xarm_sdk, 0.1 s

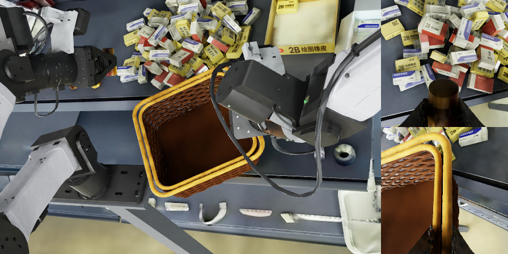R 115 30 74, 46 62 -63, 40 -78 -48, 13. L 197 287 121, 63 -28 -72, -23 -96 17, 24. Camera -255 -194 699, 44 40 -81, 17 -92 -36
right.set_servo_cartesian([115.3, 30.1, 73.7, -142.6, -37.5, 1.8])
right.set_gripper_position(120)
left.set_servo_cartesian([197.5, 286.7, 121.1, 166.6, -42.0, -4.3])
left.set_gripper_position(220)

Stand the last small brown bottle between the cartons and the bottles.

right.set_servo_cartesian([115.3, 29.9, 73.5, -142.7, -37.5, 1.9])
right.set_gripper_position(0)
left.set_servo_cartesian([227.9, 316.5, 137.8, 167.0, -55.2, -4.6])
left.set_gripper_position(0)
